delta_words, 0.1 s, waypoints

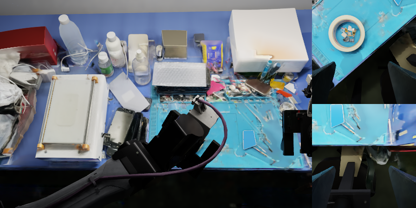R 322 683 227, 1 90 45, 100 -1 -2, 87. L 49 710 235, 48 71 52, 74 0 -68, 86. Camera 867, -4 89 45, 100 5 0

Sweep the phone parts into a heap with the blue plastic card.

done
